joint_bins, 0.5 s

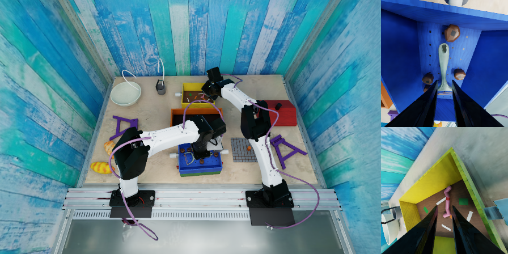R joints 23 147 127 -32 -2 58, 587 -45 51, 55 28 -79, -39 -75 -54, 23. L joints -60 109 86 -68 0 18, 183 1 91, 0 0 -100, -98 -22 0, 25. Camera -108 22 852, 49 3 -87, 1 -100 -2

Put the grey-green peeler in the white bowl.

128 122 128 121 129 130 68 128 129 122 136 128 128 68
